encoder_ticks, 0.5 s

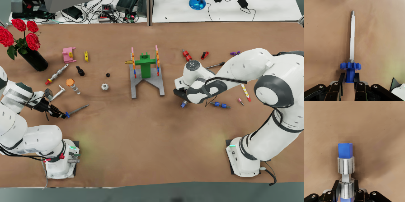R joints 34 16 6 -142 -10 151 -94, 337 -237 24, -6 -9 -99, 58 81 -11, 30. L joints 8 7 21 -161 -35 127 107, 217 556 28, -22 -64 -74, -63 -49 61, 17. Camera -177 3 1172, 39 0 -92, -1 -100 0
2435,2225,2115,433,1929,3768,975,30,2135,2124,2284,217,1654,3493,3261,17

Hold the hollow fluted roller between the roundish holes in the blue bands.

2431,2188,2123,429,1946,3736,962,0,2139,2069,2293,204,1697,3468,3220,0
